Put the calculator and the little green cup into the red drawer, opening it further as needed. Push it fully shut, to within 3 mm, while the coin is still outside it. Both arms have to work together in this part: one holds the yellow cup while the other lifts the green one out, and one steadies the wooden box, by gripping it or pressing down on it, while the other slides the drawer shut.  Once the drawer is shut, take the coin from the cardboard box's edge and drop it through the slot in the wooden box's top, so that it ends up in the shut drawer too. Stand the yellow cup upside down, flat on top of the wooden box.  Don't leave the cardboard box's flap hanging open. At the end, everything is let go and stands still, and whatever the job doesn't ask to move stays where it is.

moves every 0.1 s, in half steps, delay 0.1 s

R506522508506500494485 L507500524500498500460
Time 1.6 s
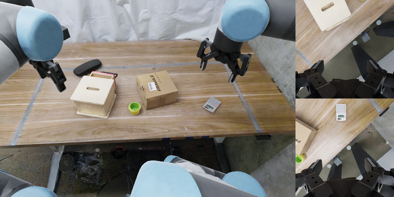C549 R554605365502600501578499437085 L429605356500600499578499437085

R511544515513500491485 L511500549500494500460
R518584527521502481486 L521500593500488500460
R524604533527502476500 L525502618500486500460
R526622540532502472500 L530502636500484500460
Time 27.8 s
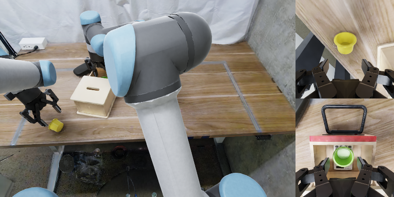C549 R446663427500600500598500481055 L405662364539590481544500590066

hold
hold
R500482500 L508482508512508503460
R500466500 L515464515524516505460
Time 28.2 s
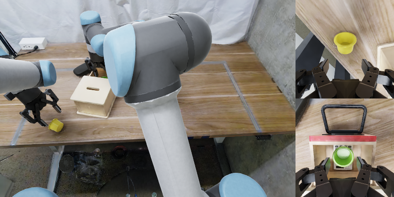C549 R446663427500600500598500481054 L405662364538590481544500590065

R502438504500492500500 L533428526547536513460
R502420508500482500500 L542406533561546518460
R503422522502448500460 L554398541571556526466
R504438532502422500460 L557406545566556530478
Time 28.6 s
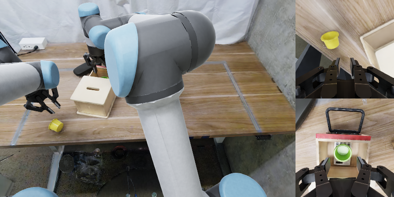C549 R447655427500600499599499489054 L411649369529596502563480575015

R507456545502396502460 L575444557564558540493
R507464547500388502461 L590474567560556544500
R509472549500382500475 L602506576557554549500
R509476549502382500487 L602512576553552553500
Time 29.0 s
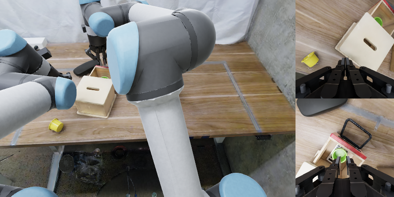C549 R447647434500600499587500549007 L424639380512594533589475538002

R511484555502384500500 L583532561543544551499
R512490561500384500500 L561546546535536546499
R511498559500384500500 L529540522518520527499
R511502551500382500499 L514522507507510512499
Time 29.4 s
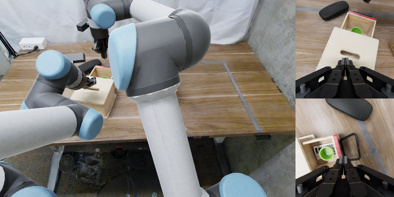C549 R449645444500600500531500595001 L438644391497583556600497509002

R509512545500384500499 L500506498
R509520543500382500499 L500504498
R508528543500384500499 L498504498
R509532543500382500499 L498504498
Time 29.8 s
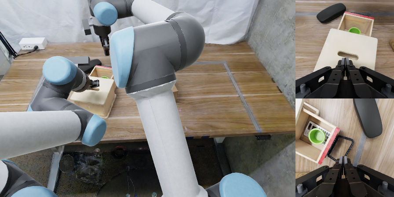C549 R451647451500600500459501591001 L439645392496582558600500506002

R508532543500384500499
R509534543500384500499
R506526534500404500499
R506520526500426500499
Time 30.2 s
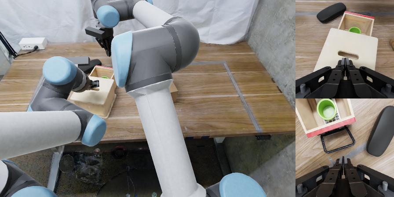C549 R452653458500600499409500541001 L439645392496582557600500506002

R503508514500464500499
R504504508502486500499
R502500504
hold
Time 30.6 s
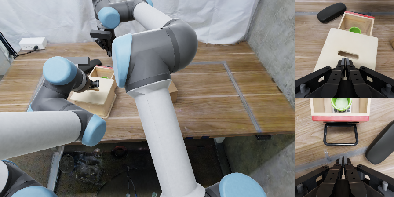C549 R452656461500600500402500519001 L439645392496582557600500506002

R502492502
R502494502
R502494502
R500494502
R500496502
R500496500
R500496500
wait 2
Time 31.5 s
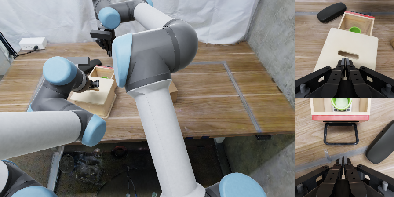C549 R452655461500600500402500519001 L439645392496582557600500506002

hold
R500520502 L500508500
R500540502 L500516500
R500574500 L500528500
R500594498 L500534500
R500588498 L500528500
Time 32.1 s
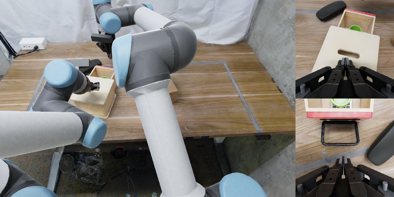C549 R452662461500600501402500519001 L439649392496582557600500506002

R500568498 L500518500
R500538496 L502508500
R502526496 L502506500
R502516496 L502504502
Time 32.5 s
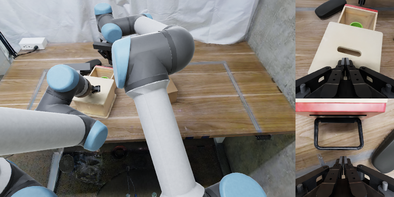C549 R452670462500600501402500519001 L439652391496582557600500507002

R500516496
R500516494
R500500500 L500500500
R500500500 L500500500
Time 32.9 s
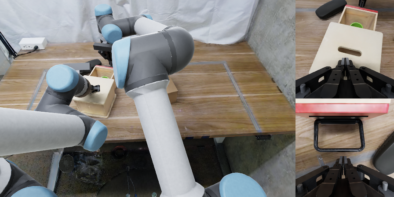C549 R452672461500600500402500519001 L438652391496582558600500507002

hold
R500506498 L500496500
hold
hold
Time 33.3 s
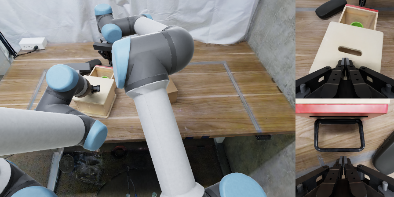C549 R452671461500600500402500519001 L438652391496582557600500507002

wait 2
L502494500
L502492500
L502492500
L502496502
L502496502
L502496502
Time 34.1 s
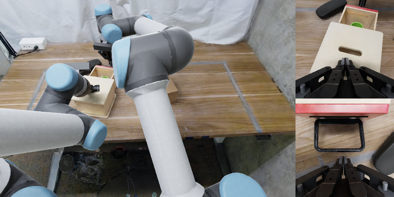C549 R452672461500600500402500519001 L438651391496582557600500507002

L502496502
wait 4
L502502500
L502504500
L502506498
L502508498
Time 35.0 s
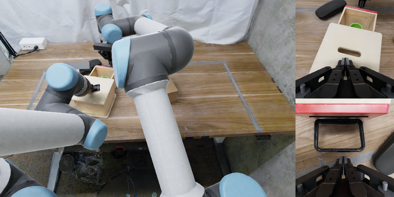C549 R452672461500600500402500519001 L439651392496582557600500507002

L502510498
L500510498
L500508498
L498506498
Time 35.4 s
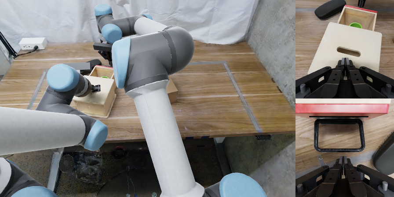C549 R452672461500600500402500519001 L439652392496582558600500506002

L500506498
L498504498
L498504498
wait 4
L500502500
L500504500
L500504500
L500504498
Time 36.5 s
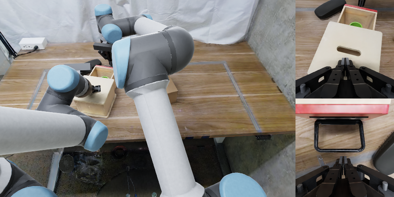C549 R452672461500600500402500519001 L439652392496582558600500507002

L500504498
L498504498
L498504498
L500504498
L500504498
L500504498
L500504498
L500504498
L500504498
L500504498
L500504498
R498502496 L500504498
R497504490 L500504498
R495506476 L500504498
R494502466 L500504498
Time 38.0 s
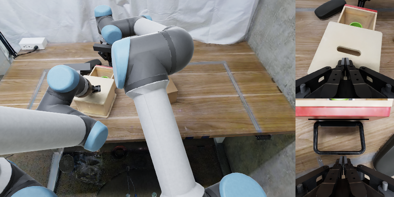C549 R452673460500600500402500519001 L439652392496582558600500507002

R491496451 L500504498
R489490443 L500504498
R488488437 L500504498
R486486435 L500504498
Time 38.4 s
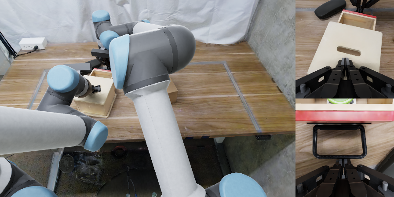C549 R451675453501600500402501519001 L439652392496582558600500507002

R486486435 L500504498
R486486433 L500504498
R489486443 L500504498
R489486451 L500504498
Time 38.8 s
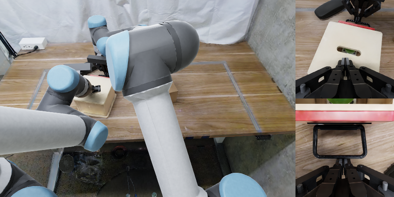C549 R448675440501600499402501519001 L439652392496582558600500507002

R492486467 L500504498
R493488476 L500504498
R497488488 L500504498
R499488490 L500504498
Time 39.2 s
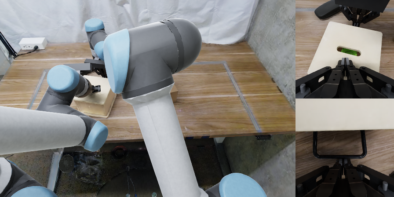C549 R447674434501600500402501519001 L439652392496582558600500507002

R496488492 L500504498
R496488492 L500504498
R500500500 L500504498
R500500500 L500508498
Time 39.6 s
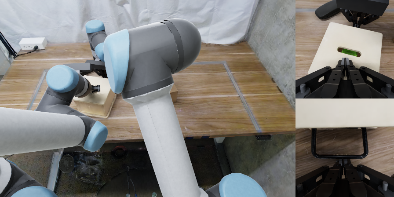C549 R447675434501600500402501519001 L439652392496581558600500507002

R504510508 L500508498
R502502504 L502506500
R502494502 L502504498
R502494502 L502510500
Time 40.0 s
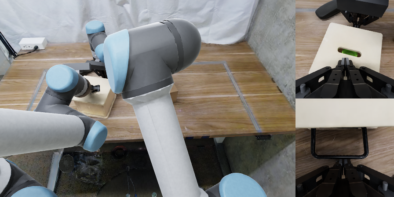C549 R447676434501600500402500519001 L439652392496581558600500507002

R502496502 L500504498
R502496502 L502510494
R502496502 L502504498
R500496502 L504510500
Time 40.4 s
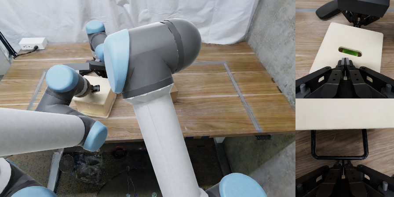C549 R447676434500600500402500519001 L438651392496581558600500507002

L502504498
L504512498
L504506500
L502504498
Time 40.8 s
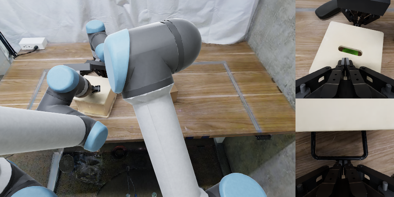C549 R448676434500600500402500519001 L438652392496581558600500507002

L506512500
L502504498
R498496496 L506510498
R498496496 L504506500
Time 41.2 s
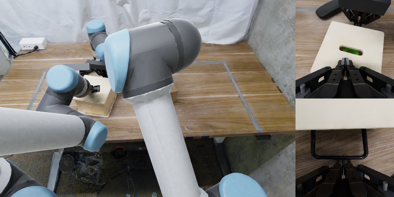C549 R448676435500600500402500519001 L438652392496581558600500507002

R498498496 L502504498
L506508498
R498502496 L504504498
R498502496 L508508498
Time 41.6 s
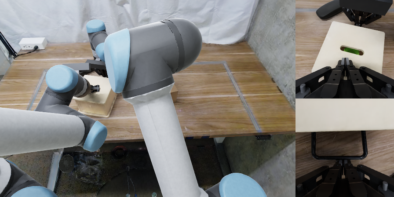C549 R448676434500600500402500519001 L438652392496581558600500507002

R496502496 L504504498
R496502496 L508508500
R496502496 L504504500
R498502496 L508508502
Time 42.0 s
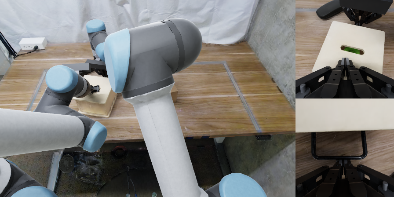C549 R448675435500600501402500519001 L438652391496581558600500507002

R498502496 L504504498
R496502492 L508510500
L506506500
R498504496 L504504498
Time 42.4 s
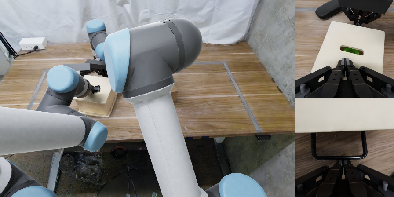C549 R448676434500600501402500519001 L438652391496581558600500507002

R498502498 L508508500
R496502496 L506504500
R496502498 L508508502
R496502498 L504504500
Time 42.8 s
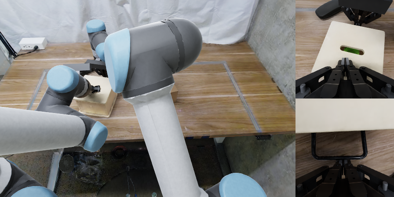C549 R448676434500600500402500519001 L438652391496581558600500507002

L508508502
R498504498 L504504498
L508510500
L508506502
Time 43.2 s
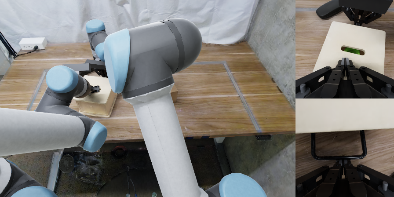C549 R448675434500600500402500519001 L438652391496581558600500507002

L508506502
L508506502
L508506500
L510506501
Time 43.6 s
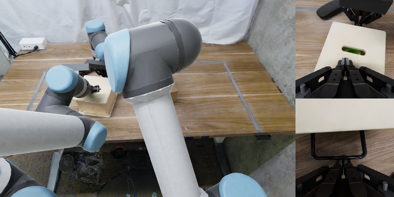C549 R448675434500600500402500519001 L438652391496581558600500507002

L508504498
L510508501
L504504500
L510508503
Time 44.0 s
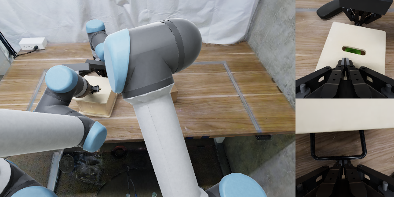C549 R448676434500600500402500519001 L438652391496581558600500507002

L504504498
R500502494 L510510501
R500500496 L508506502
R500500496 L506506500
